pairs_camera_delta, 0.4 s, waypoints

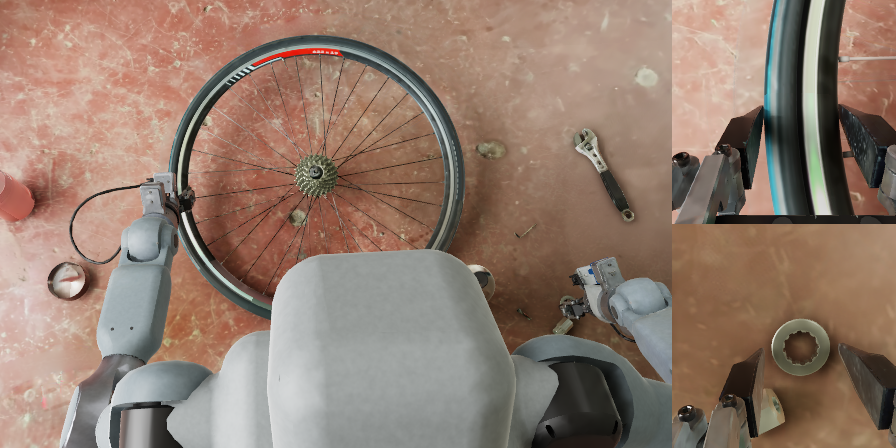R 536 183 1423, -5 13 99, 95 -30 9, 50. L -365 -81 1446, -6 -39 92, 100 -7 3, 48. Camera 1432, 0 -29 -96

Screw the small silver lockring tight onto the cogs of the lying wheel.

R: position x=-1 y=+0 z=+0 rotation rx=+0.0 ry=-0.2 rz=-0.1 grip=-3 | L: rotation rx=+0.1 ry=+0.3 rz=-0.3 grip=-17
